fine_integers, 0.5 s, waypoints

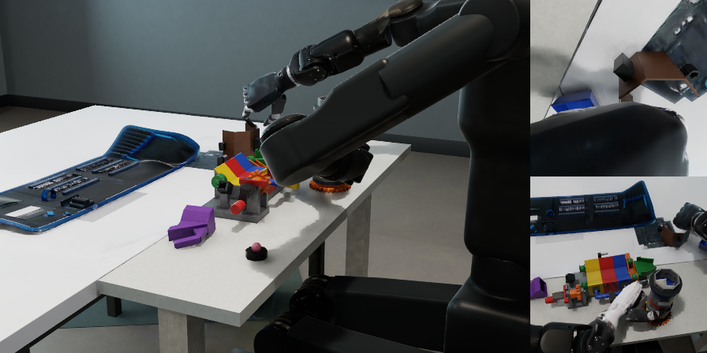R 649 -212 77, 22 -26 -94, 75 66 -1, 22, tips -33 88 167, -36 134 178, -33 94 115, -52 95 113, -70 99 108. L 386 -81 87, 3 -96 -28, 98 -2 19, 56, tips 3 81 166, 5 156 179, 14 99 111, 32 102 111, 50 107 111. Camera -226 1169 466, 50 -81 -30, -85 -53 0
64920,-21201,7720,11603,25646,-2172,2155,-3329,8773,16740,-3575,13396,17754,-3317,9372,11517,-5189,9475,11263,-7019,9871,10847,38562,-8122,8750,14942,12631,-9150,5649,285,8122,16597,494,15612,17889,1353,9902,11131,3209,10214,11071,4967,10720,11065

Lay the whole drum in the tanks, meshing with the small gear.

64912,-21210,7721,11611,25644,-2172,1930,-3331,8764,16742,-3576,13401,17756,-3317,9372,11517,-5189,9475,11263,-7019,9871,10847,38491,-8094,11896,15045,12660,-9128,1184,285,8119,16598,494,15615,17889,1352,9902,11129,3209,10215,11071,4967,10720,11065
